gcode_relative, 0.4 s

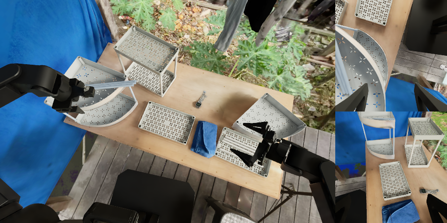R 367 -297 399, 31 86 -40, 94 -34 0, 99. L 370 259 411, 3 -23 -97, -99 -15 1, 59. Camera 191 -90 1026, 33 8 -94, 21 -98 -1

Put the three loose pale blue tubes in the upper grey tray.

M2
